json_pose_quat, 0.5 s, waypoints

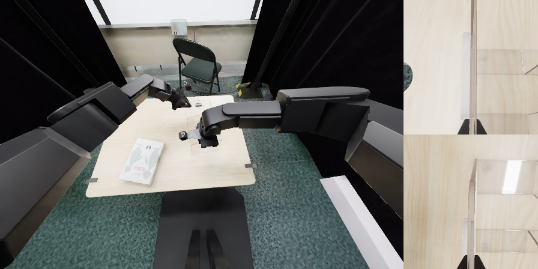R 435 9 139, -1 12 -99, 98 18 2, 3. L 661 87 129, 14 -67 -73, -98 -18 -2, 3. Base. Camera 216 25 621, 48 -1 -88, 0 -100 1
{"right": {"position": [0.435, 0.009, 0.139], "rotation": [0.041, -0.637, -0.768, -0.044], "gripper": 0.003}, "left": {"position": [0.661, 0.087, 0.129], "rotation": [0.228, 0.714, -0.597, 0.286], "gripper": 0.003}, "base": [0.000, 0.000, 0.000]}

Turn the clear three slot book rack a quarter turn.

{"right": {"position": [0.435, 0.009, 0.135], "rotation": [0.044, -0.638, -0.768, -0.042], "gripper": 0.000}, "left": {"position": [0.661, 0.083, 0.127], "rotation": [0.231, 0.717, -0.595, 0.282], "gripper": 0.000}}
